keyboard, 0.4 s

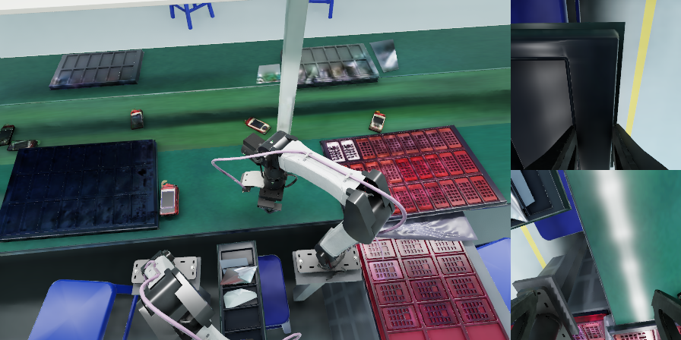R 45 760 369, -1 100 -6, 18 7 98, 89. L -41 978 -57, -1 100 1, 12 2 -99, 26. Camera 938, -1 85 53, 100 1 0

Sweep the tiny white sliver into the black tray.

R> d41 r8 w19 i2 e5 L> r39 x26
